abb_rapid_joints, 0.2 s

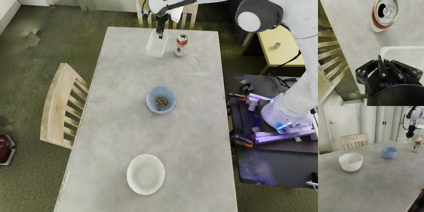R joints -25 51 -17 -76 20 124 -38, 591 -444 104, 2 5 -100, 19 98 5, 4. Camera 540 395 852, 4 -45 -89, -100 -7 0
MoveAbsJ [-25.4,50.8,-17.2,-75.6,19.9,124.0,-38.5], vmax, fine, tool0;
g_MoveTo 4.1;

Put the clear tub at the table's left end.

MoveAbsJ [-20.8,41.8,-18.1,-87.8,18.9,126.7,-36.7], vmax, fine, tool0;
g_MoveTo 0.1;
